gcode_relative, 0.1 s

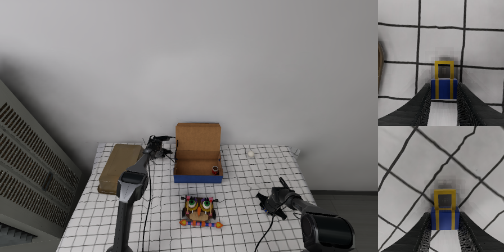R 233 -332 23, 5 -6 -100, -73 -68 0, 25. L 545 234 21, 33 5 -94, 13 -99 0, 25. Camera -67 48 936, 69 1 -73, 1 -100 0

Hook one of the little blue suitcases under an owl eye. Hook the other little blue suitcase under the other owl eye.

T1 G91 G1 X1.8 Y16.2 Z10.3 A-0.1 B-1.4 C3.0 S21.5
T2 G91 G1 X-13.8 Y-0.5 Z13.0 A-0.1 B0.2 C-2.0 S20.5
